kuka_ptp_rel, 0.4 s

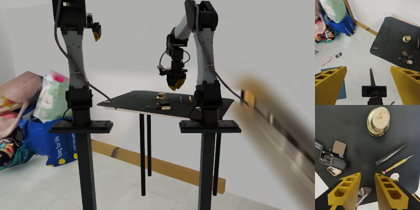R joints 15 105 79 -56 1 -35, 353 -135 83, 12 3 -99, 76 -64 8, 29. L joints 14 76 98 -83 7 12, 273 277 319, 49 0 -87, 1 -100 0, 94. Camera -806 -43 312, 96 0 -27, 0 -100 0

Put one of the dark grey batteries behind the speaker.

R: PTP_REL {A1 8.48, A2 -0.82, A3 -0.99, A4 0.07, A5 -0.02, A6 -7.56}
R: GRIP(34.3)
